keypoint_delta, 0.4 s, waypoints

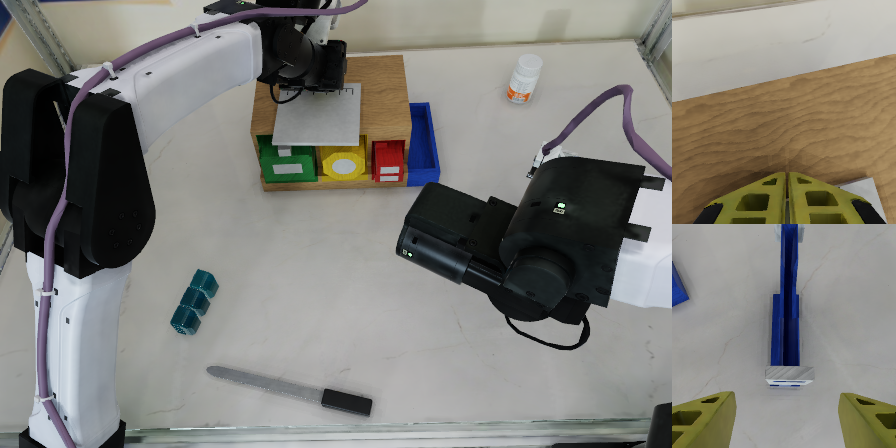R 191 451 262, 36 71 60, 87 -3 -49, 50. L -34 480 580, 28 74 61, 95 -14 -27, 0. Camera 619, -4 84 54, 100 5 0

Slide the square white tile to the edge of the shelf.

R500501500496498503504499498 L506516479495517480495517480
